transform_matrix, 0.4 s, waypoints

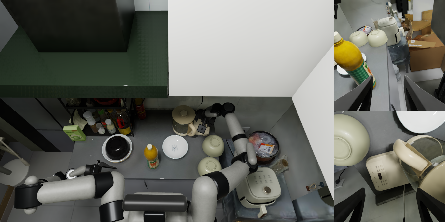R 525 -231 239, 11 11 -99, 37 92 14, 65. L 206 243 280, 0 -96 -29, -98 6 -20, 39. Camera -108 -43 1290, 56 2 -83, 1 -100 -2
right matrix: -0.922 0.372 0.109 0.525 0.383 0.917 0.109 -0.231 -0.059 0.142 -0.988 0.239; gripper: 0.065
left matrix: -0.204 -0.979 0.003 0.206 -0.284 0.057 -0.957 0.243 0.937 -0.196 -0.290 0.280; gripper: 0.039

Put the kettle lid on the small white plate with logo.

right matrix: -0.860 0.358 0.363 0.599 0.330 0.934 -0.138 -0.121 -0.389 0.001 -0.921 0.277; gripper: 0.064
left matrix: -0.204 -0.979 0.002 0.207 -0.283 0.057 -0.957 0.243 0.937 -0.196 -0.289 0.280; gripper: 0.041
